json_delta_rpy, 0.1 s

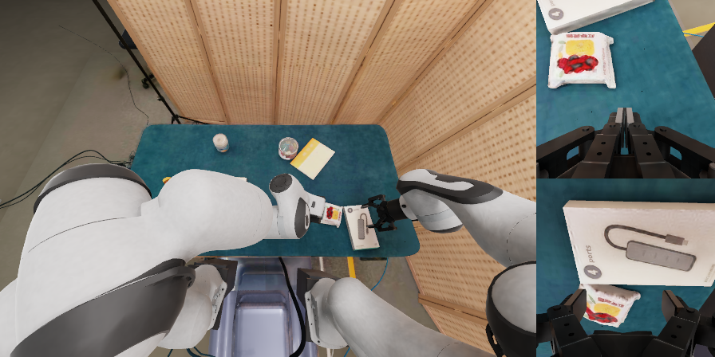R 327 -396 95, -10 45 -89, -98 -20 1, 70. L 294 -160 97, -12 -46 -88, -97 22 1, 1. Camera 158 8 846, 37 4 -93, 10 -99 0

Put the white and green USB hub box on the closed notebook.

{"right": {"position": {"x": -0.7, "y": -5.1, "z": -1.0}, "rotation": {"roll": -0.1, "pitch": -0.1, "yaw": -0.1}}, "left": {"position": {"x": -2.3, "y": -8.6, "z": 0.2}, "rotation": {"roll": 0.5, "pitch": 0.1, "yaw": 1.1}, "grip": 0.00}}
